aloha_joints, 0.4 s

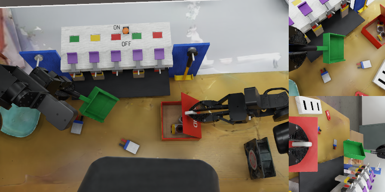R joints 5 -36 12 -82 -12 -19 75, 307 -157 145, 2 92 -39, 100 -3 0, 10. L joints -16 71 -33 -136 -26 13 -71, 356 199 269, 22 -24 -94, -72 61 -33, 14. Camera 96 1 1104, 27 -1 -96, -4 -100 0
[-0.284, 1.234, -0.570, -2.380, -0.452, 0.221, -1.239, 0.13, 0.090, -0.630, 0.210, -1.439, -0.203, -0.327, 1.301, 0.10]

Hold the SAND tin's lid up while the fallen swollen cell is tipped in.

[-0.115, 1.343, -0.360, -2.411, -0.715, -0.038, -1.410, 0.00, 0.090, -0.630, 0.210, -1.439, -0.203, -0.327, 1.301, 0.00]
